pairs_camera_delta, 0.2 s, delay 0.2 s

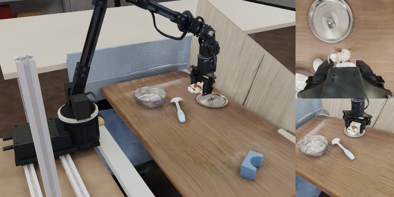R 153 -28 840, 1 88 47, 49 41 -77, 40. Camera 448, 0 -88 -47

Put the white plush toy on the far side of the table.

position x=+91 y=+47 z=-30 rotation rx=-0.2 ry=+0.8 rz=+0.9 grip=-6
